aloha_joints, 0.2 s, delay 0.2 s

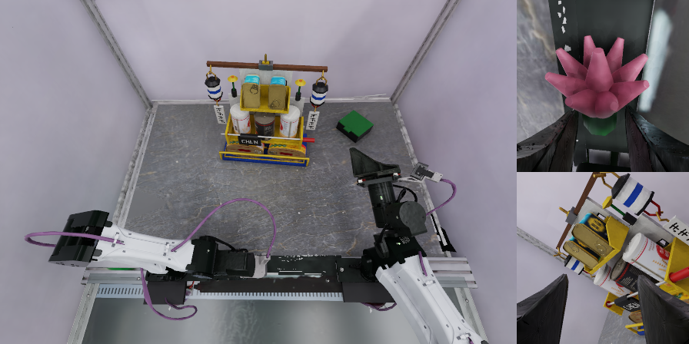R joints 15 21 11 27 7 58, 255 -227 300, 95 12 30, 32 -45 -83, 50. L joints -94 65 27 -38 -8 -2, 13 142 26, 12 -24 -96, -99 -1 -13, 33. Camera -108 16 857, 49 3 -87, 1 -100 -3
[-1.641, 1.140, 0.473, -0.671, -0.146, -0.039, 0.40, 0.263, 0.361, 0.197, 0.475, 0.126, 1.019, 0.60]

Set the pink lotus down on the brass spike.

[-1.636, 1.153, 0.456, -0.632, -0.149, -0.033, 0.38, 0.263, 0.361, 0.197, 0.475, 0.126, 1.019, 0.61]
